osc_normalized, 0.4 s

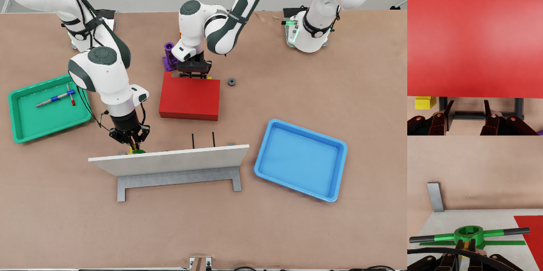R 586 -214 190, 38 3 -93, -9 100 -1, 15. L 213 -11 39, 11 1 -99, -7 -100 -1, 44. Camera 850 35 1043, -33 -1 -94, 0 100 -1

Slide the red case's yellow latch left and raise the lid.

[0.032, -0.003, -0.042, 0.002, -0.047, -0.002, 1.00, -0.001, 0.001, 0.001, 0.000, 0.000, 0.000, 0.02]
